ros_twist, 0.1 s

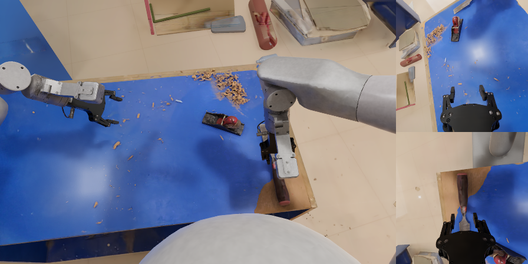R 358 -220 101, -26 -21 -94, 1 97 -22, 45. L 525 226 153, 12 -64 -76, -93 20 -32, 60. Camera 108 29 779, 46 -5 -89, -10 -100 0

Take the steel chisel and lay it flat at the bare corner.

finished: true
